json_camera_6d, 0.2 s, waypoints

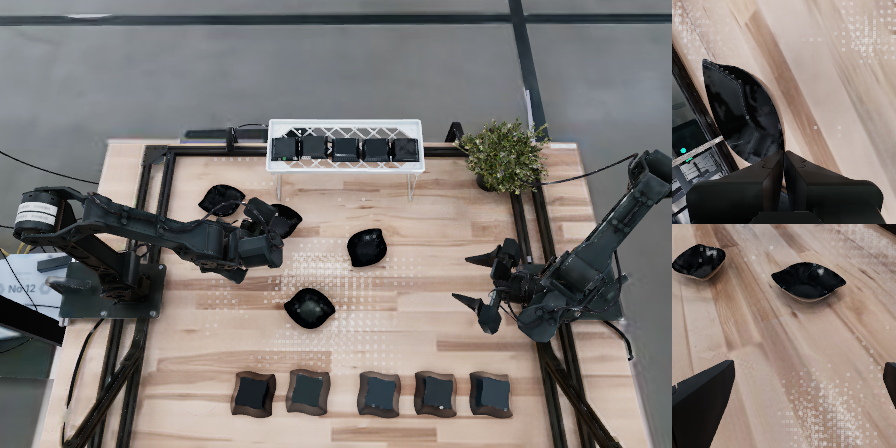R 261 111 975, -79 -12 61, 41 -83 38, 79. L -170 19 1063, 20 -26 94, -45 83 32, 1. Camera 1049, 0 -41 -91
{"right": {"position": [0.261, 0.111, 0.975], "rotation": [-0.460, -0.547, -0.700, 0.413, -0.829, 0.376], "gripper": 0.079}, "left": {"position": [-0.170, 0.019, 1.063], "rotation": [0.868, 0.493, -0.053, -0.452, 0.831, 0.324], "gripper": 0.001}}

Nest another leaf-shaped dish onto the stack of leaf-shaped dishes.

{"right": {"position": [0.261, 0.111, 0.974], "rotation": [-0.460, -0.547, -0.699, 0.413, -0.829, 0.377], "gripper": 0.080}, "left": {"position": [-0.228, -0.014, 1.077], "rotation": [0.896, 0.442, -0.037, -0.408, 0.855, 0.319], "gripper": 0.000}}
